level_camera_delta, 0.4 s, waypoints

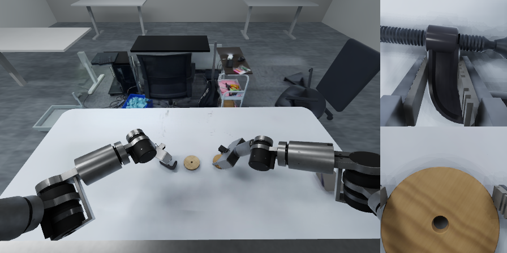R 146 713 439, -39 86 31, 62 0 79, 74. L -137 720 445, 19 94 28, 85 -1 -52, 19. Base. Camera 735, 0 73 68, 100 0 0

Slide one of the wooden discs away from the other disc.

R500500500500500500504 L500500500500500500518 B500500500
